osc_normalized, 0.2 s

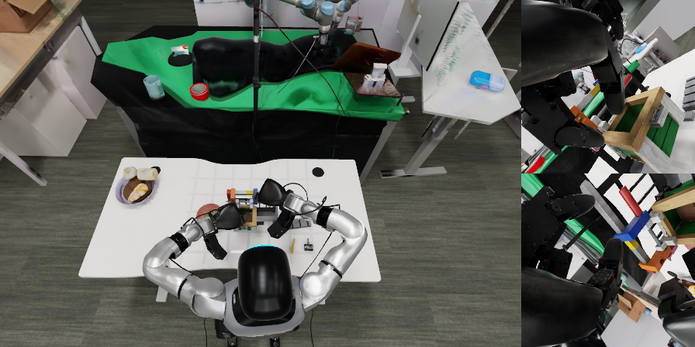R 344 -46 261, 42 -4 -91, 29 95 10, 43, tips -9 61 129, -2 114 127, -44 50 62. L 314 87 187, 52 -3 -85, 5 100 0, 27, tips -15 -69 126, -14 -106 125, -52 -47 58. Camera -146 11 1138, 57 -3 -82, -7 -100 -1

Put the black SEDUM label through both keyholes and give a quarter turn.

[-0.048, -0.070, -0.095, -0.010, 0.046, 0.018, 0.02, 0.000, 0.000, 0.000, 0.000, 0.000, 0.000, 0.000, 0.000, 0.000, 0.000, 0.000, 0.000, 0.000, 0.000, 0.000, 0.34, 0.000, 0.000, 0.000, 0.000, 0.000, 0.000, 0.000, 0.000, 0.000]
